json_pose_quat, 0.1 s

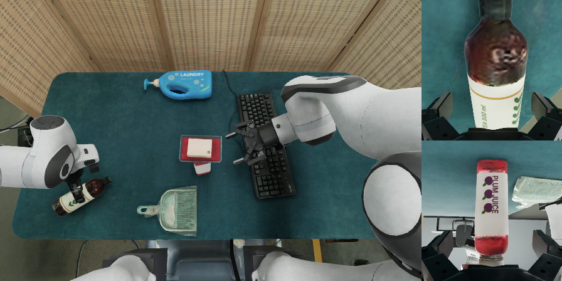R 394 -102 142, -20 88 -42, -97 -22 0, 85. L 284 433 60, -35 19 -91, -84 -49 22, 85. Camera 142 -23 861, 37 -1 -93, -2 -100 0
{"right": {"position": [0.394, -0.102, 0.142], "rotation": [0.335, -0.659, 0.525, 0.422], "gripper": 0.085}, "left": {"position": [0.284, 0.433, 0.060], "rotation": [0.008, 0.838, -0.505, -0.206], "gripper": 0.085}}

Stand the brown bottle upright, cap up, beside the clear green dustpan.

{"right": {"rotation": [0.335, -0.658, 0.525, 0.422]}, "left": {"position": [0.278, 0.436, 0.041], "rotation": [0.005, 0.846, -0.493, -0.200]}}
